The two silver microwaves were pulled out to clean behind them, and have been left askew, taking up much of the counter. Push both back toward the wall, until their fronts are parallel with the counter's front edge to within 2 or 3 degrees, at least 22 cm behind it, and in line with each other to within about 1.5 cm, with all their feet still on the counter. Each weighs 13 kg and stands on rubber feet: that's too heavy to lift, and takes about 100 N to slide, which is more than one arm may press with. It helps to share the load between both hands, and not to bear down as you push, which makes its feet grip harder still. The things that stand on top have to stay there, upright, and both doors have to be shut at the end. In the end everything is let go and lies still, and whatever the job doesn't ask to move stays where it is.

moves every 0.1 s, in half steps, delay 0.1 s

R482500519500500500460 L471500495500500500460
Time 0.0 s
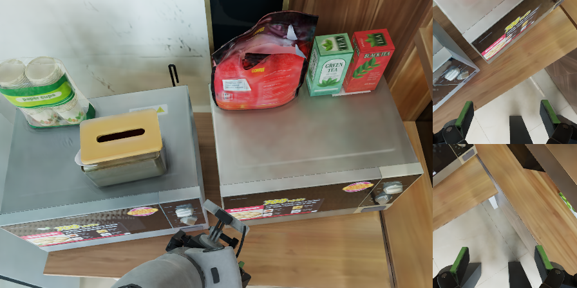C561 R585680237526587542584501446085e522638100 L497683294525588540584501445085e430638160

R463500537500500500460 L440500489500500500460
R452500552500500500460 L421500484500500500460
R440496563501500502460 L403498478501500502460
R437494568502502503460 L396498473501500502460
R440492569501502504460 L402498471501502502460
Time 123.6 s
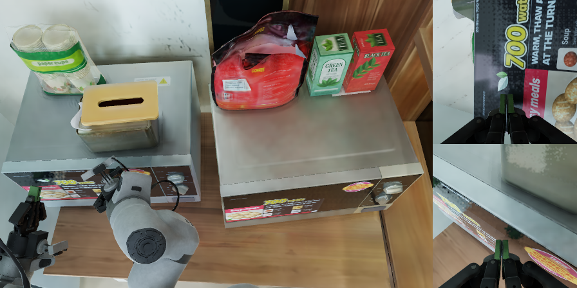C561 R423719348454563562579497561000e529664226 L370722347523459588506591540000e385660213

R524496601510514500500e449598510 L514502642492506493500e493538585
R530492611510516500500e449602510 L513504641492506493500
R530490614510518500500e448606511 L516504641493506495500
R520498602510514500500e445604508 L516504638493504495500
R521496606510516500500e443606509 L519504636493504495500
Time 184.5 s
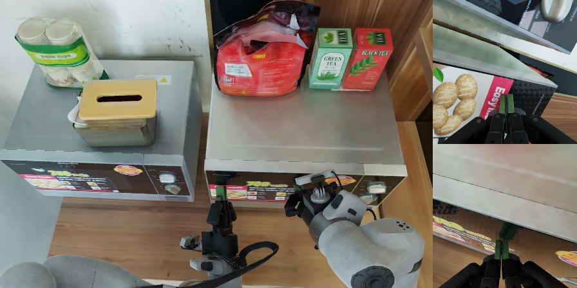C561 R543722344479563574595497530000e565635210 L495728347497465594460415467000e400684266

R506504511501496504500 L511490514502512499500
R507506505499496506500 L512492508502512499500
R507508499499494506500 L514492502502512499500
R505508493498494504500e523514507 L513492497502512499500
R499510496498492504500 L513492497502512499500
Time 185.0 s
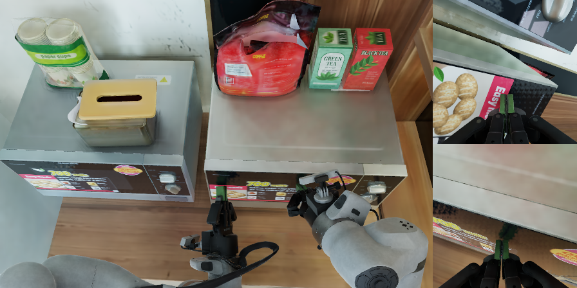C561 R545722343478563574596498529000e566635210 L495728347497465594459415467000e400684266

R500510497498494504500 L512492498502510499500
R502508503499496506500 L511492501503510500500
R502506506499498506500 L510492502503510500500
R500500500500500500500 L500500500500500500500
R500500500
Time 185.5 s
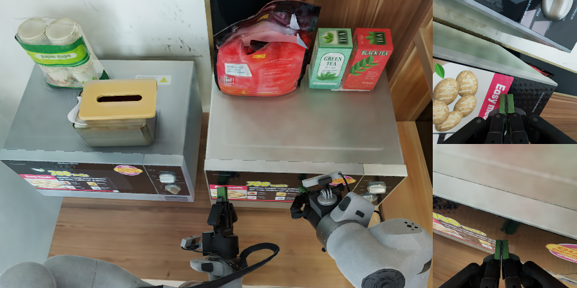C561 R546722342477563574595498531000e568635209 L495728346497465594459415467000e400684266

hold
hold
hold
hold
hold
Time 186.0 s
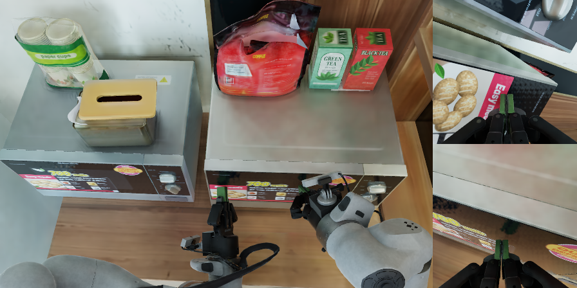C561 R546722342477563574595497531000e569635209 L495728346497465594459415467000e400684266

hold
R500498503
R499498506
R499498506
R498500504
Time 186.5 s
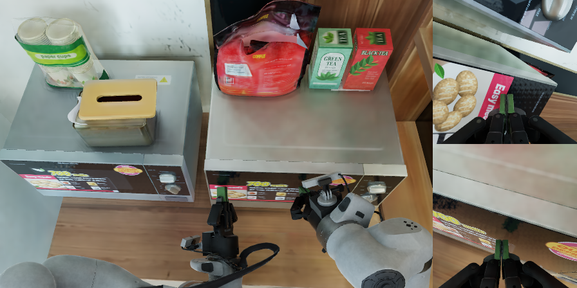C561 R546722342478564574595497531000e569635209 L495727346497465594459415467000e400684266

hold
hold
hold
hold
hold
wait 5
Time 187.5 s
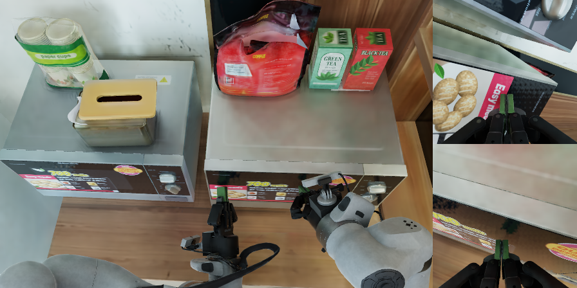C561 R546722342478564574595498531000e569635209 L495728346497465594459415467000e400683267

hold
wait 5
R476502499500500503500 L498498501500502500500
R453504496501498504500 L495496504502506499500
R437508494 L493494503502508499500
R433512490498496504500 L491494505502510499500
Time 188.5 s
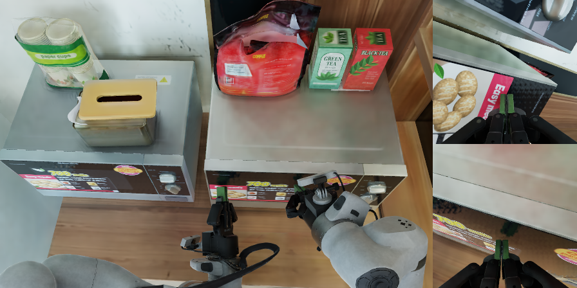C561 R542722343476563574595499531000e569635209 L495727346498465594458415467000e400683267

R460514491e507502499 L495494504501508502500
R489512499 L497498502500506503500
R508506504
R513500510e478506510
R509496508e483506511 L501502502
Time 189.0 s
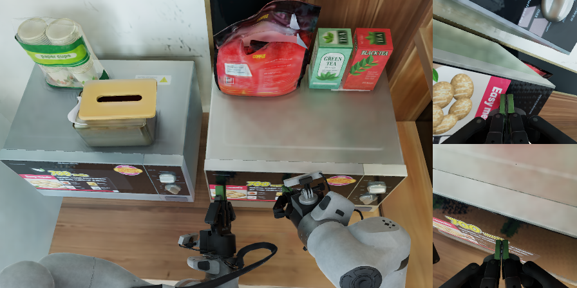C561 R536724343475563574595500532000e568636210 L495726347500464593457416467000e400680266

R508496507
R509498508 L498496504
R512498511 L499494508
R522494528503504500500 L493490526504500499500
R533488545509508498500 L485488542506496498500
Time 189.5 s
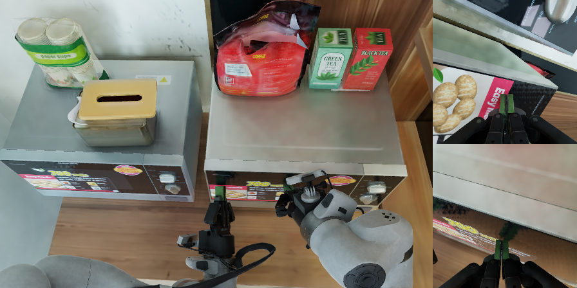C561 R537723344474563573594500533000e566637211 L494727347501466594457415469000e399679265

R540484560510512497500 L479486560507494499500
R551478577513514494500e509526521 L472484577510492500500
R555476584515516493500 L468482587510492500500
R558472595517518492500 L467480596510490500500
R557472600518518491500 L467480603510490500500
R555472604518520491500 L465478610510490500500
R558472607518520491500e493538533 L463478614510490500500e512502516
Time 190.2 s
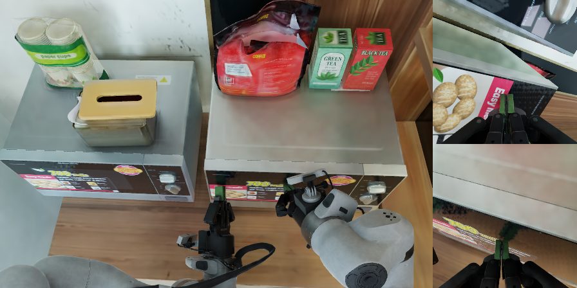C561 R537723344474563573594501533000e567638212 L494727347502466594457415470000e399679265

R555472610518520491500 L464478618510492500500
R560470611518520491500e490540536 L464478618510492500500e512502516
R563470608518520491500 L466478614510492500500
R554476590515518493500 L472480599510492500500e512502516
R544480575512516496500 L481484579508494501500
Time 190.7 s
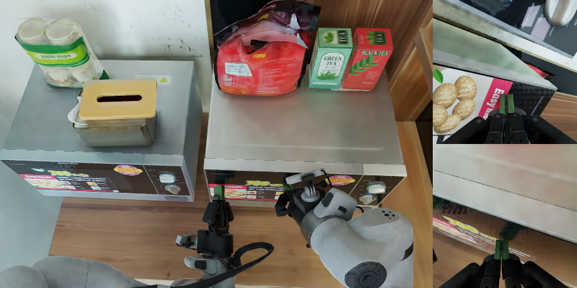C561 R536724345474563573594500534000e566638212 L493727348502466594457415469000e398679264

R548482567512514496500e501524520 L489486570507496499500e514504517
R544484555510512497500 L495490555507496499500
R539488543507510497500 L498490542504498499500
R539490536505508496500 L499492534
R535492528505506496500 L501492527
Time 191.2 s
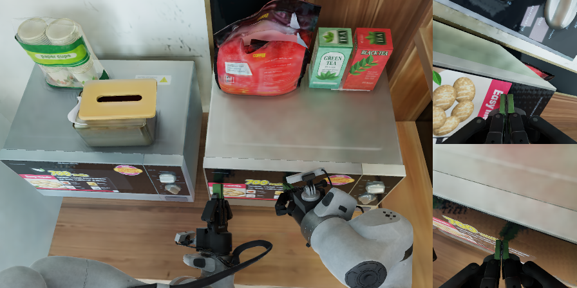C561 R536724345473563573594501534000e566638213 L493727348501465594457415469000e398679264

R532492528505506496500e505510509 L498492527
R533492522504506499500 L499494521
R531492516503506500500 L500494516
R529494510502506499500 L499494511503500500500
R525494506 L501494504
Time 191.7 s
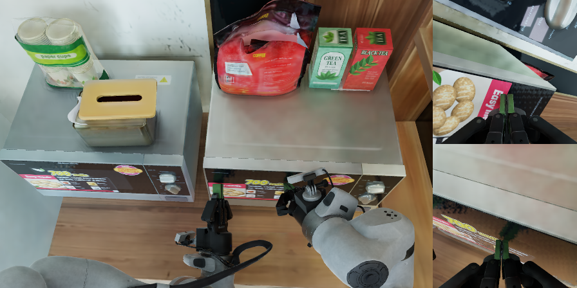C561 R537724345473563573594501534000e566638213 L493727348501465594457415469000e398679264

R521496501502504499500 L502494499
R518494501 L502494499
R523496500 L500494500
R524496501 L500494500
R526496500 L500494500
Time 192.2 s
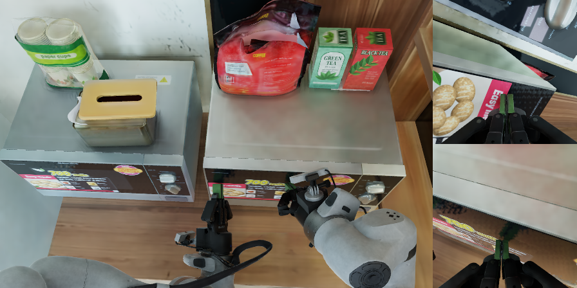C561 R538724345473563573594502533000e567638212 L493727348501465594457415469000e398679264

R500500500500500500500 L500500500500500500500
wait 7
R502498499e499498498
R503492495501502502500e498492491
R506486488500504503500e497482484
R514476479501508504500e495468471
R525464470501510504500e493456457
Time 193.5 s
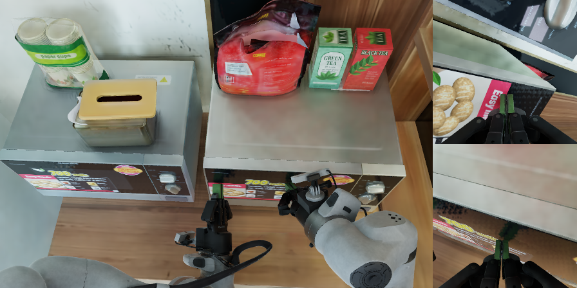C561 R538724345472562573595504532000e567638212 L493727348502465594457415469000e398678264

R539454459502514503500e491442443
R554448446501518502500e489432429
R567450433501522502500e486426419
R578456422500524500500e484424413
R585466411497524500500e483426408
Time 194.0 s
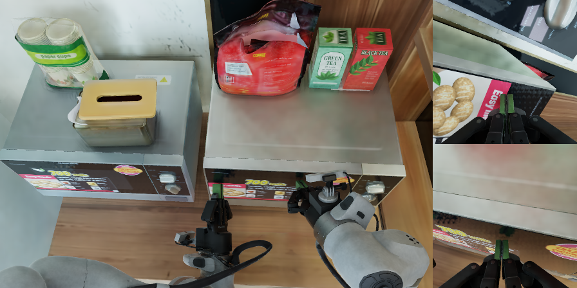C561 R545717343478559577597508522000e566632206 L493727348502465594457415469000e398678264

R587476404496524498500e484432410
R585480404496524498500e484438413
R577484410496522498500e485446420
R562490417496518498500e485456430
R543494432498512497500e488466443
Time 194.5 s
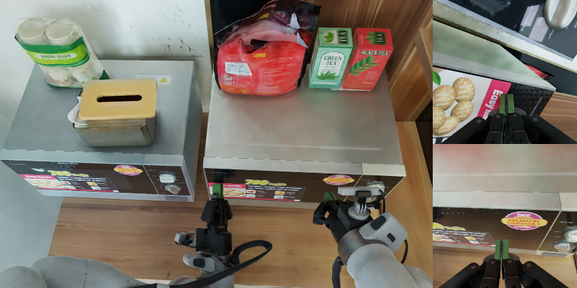C561 R561713333490560579599509506000e565624196 L493727348502465594457415469000e398678264

R526494449499506498500e492476458
R510496461
R505494471
R504492476
R504492479
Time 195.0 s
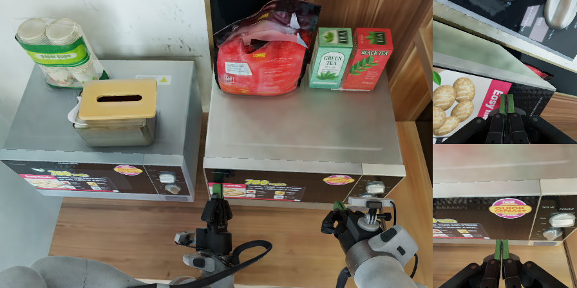C561 R564713328493561579600509502000e564621191 L493727348502465594457415469000e398678264

R504492479
R505492481
R504494486
R501496492
hold
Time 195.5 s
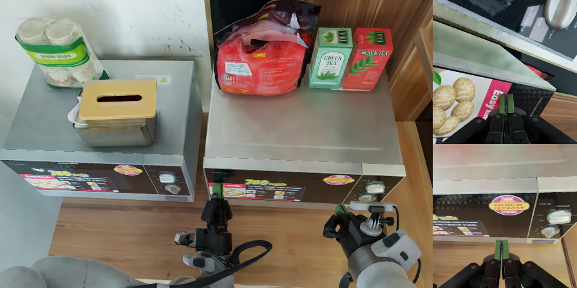C561 R565712325493561579600509502000e563620189 L492727348502465594457415469000e398678264

hold
R498502504
R498502504
R498502504
R498502504
R498502504
R498502504
R498502504
R498502504
R498502504
R499502506
R499502506
R499502506
R499500506
R499498506
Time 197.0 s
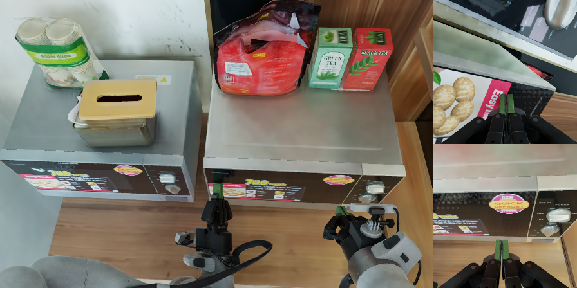C561 R565712325493561579600509502000e563620189 L493727348501465594457415469000e398678264

R501498504
R502498506e498500501
R510496510502502499500e498502504
R521492517503506498500e497502505
R534488524506510498500e496504508
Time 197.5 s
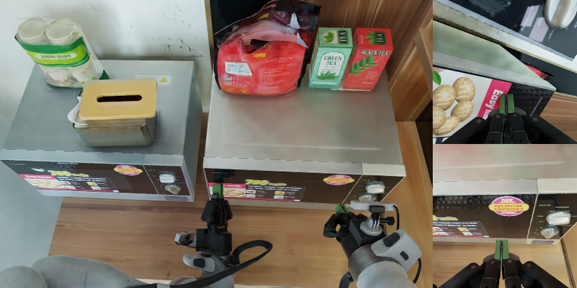C561 R565712326493560580600508502000e563620190 L493727348501465594457415469000e398678264

R549488530506512495500e497506512
R561490531506516495500e498508514
R572494529505518493500e498510517
R577498526505518493500e498510520
R577504520504518492500e498512520
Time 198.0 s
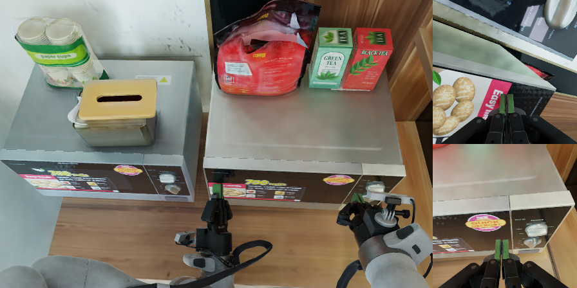C561 R576709332503557582599507492000e563621192 L493727348501465594457415469000e398678264

R581508515502520490500e496512521
R580512507500520490500e495512519
R570516501498516491500e497510518
R556516496498514494500e498508514
R547514495498510494500e499506511
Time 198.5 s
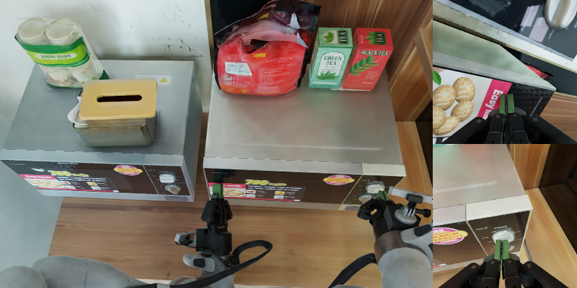C561 R591712334517556581598502478000e562623195 L493727348501465594457415469000e398678264

R533508497499508496500e498504507
R517502499e498502504
R508498501
R503496500
R501496502
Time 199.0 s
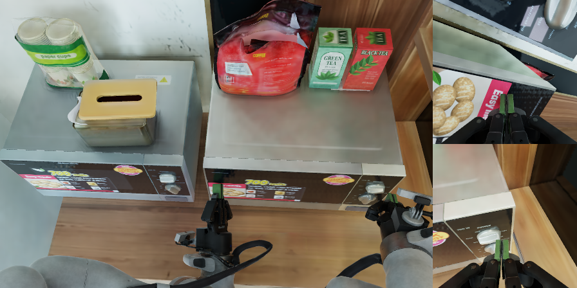C561 R596714333521556580597501474000e562624197 L493727348501465594457415469000e398678264

R500496500
hold
hold
hold
hold
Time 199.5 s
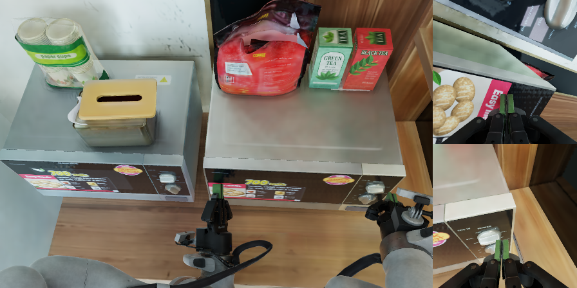C561 R596713333521556580597500474000e562624197 L493727348501465594457415469000e399678264

hold
L527500486503504500500
L556502473504510502500
L575502463507512502500
L590500456508514501500
L593500453508512501500
L590502456508510501500
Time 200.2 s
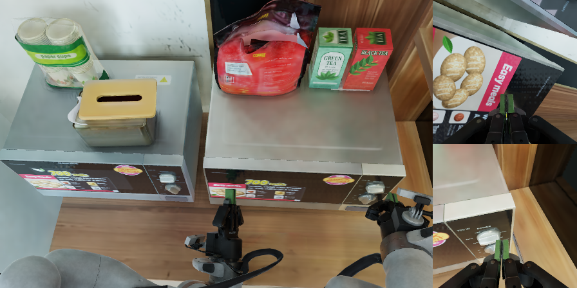C561 R596713333522556580597500474000e562624197 L503728344508464593455415471000e404679270

L590506459507508502500
L589512464507506502500
L587514468506504501500
L590516474506502501500
L592518477504500499500
